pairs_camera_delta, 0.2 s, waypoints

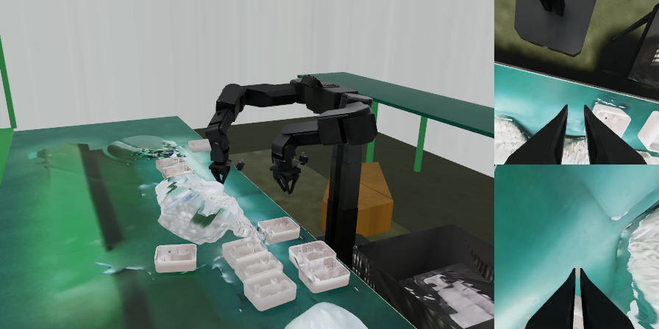R -110 78 1903, 0 93 36, -35 34 -87, 7. L 149 93 1653, 14 89 43, 59 28 -76, 25. Camera 765, 0 -94 -34

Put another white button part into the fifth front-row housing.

R: position x=-3 y=-14 z=-8 rotation rx=-1.2 ry=-0.1 rz=+0.1 grip=-7 | L: position x=+0 y=+0 z=+0 grip=+1
